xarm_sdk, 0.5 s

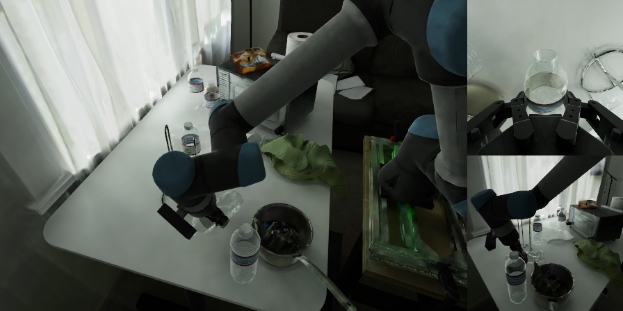R 493 305 76, -3 -39 -92, 94 -34 11, 53. Camera 288 693 682, 26 -69 -67, -94 -35 0
arm.set_servo_cartesian([493.2, 305.4, 75.8, 173.5, 22.0, 67.9])
arm.set_gripper_position(533)

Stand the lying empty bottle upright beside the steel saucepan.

arm.set_servo_cartesian([483.7, 292.0, 99.8, 179.7, 1.2, 76.9])
arm.set_gripper_position(135)
